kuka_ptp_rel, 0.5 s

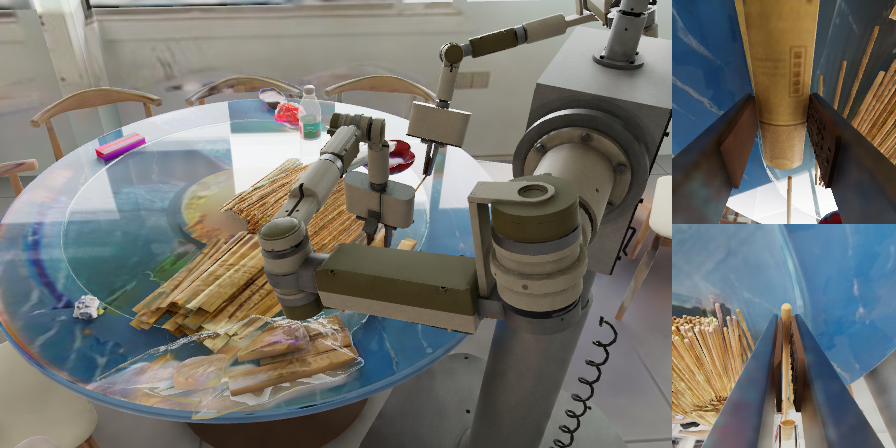R joints -18 19 -102 100 65 113, 390 -365 147, -1 36 -93, -100 -4 0, 4. L joints 15 89 -79 104 -79 9, 370 -34 142, 1 -14 -99, 100 4 1, 33. Camera -47 888 938, 40 -70 -60, -87 -50 0

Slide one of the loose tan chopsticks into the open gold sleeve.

R: PTP_REL {A1 0.36, A2 -0.82, A3 -0.98, A4 0.00, A5 0.12, A6 0.67}
R: GRIP(0.0)
L: PTP_REL {A1 -0.38, A2 -0.10, A3 0.22, A4 -0.48, A5 -0.10, A6 0.84}
L: GRIP(28.6)
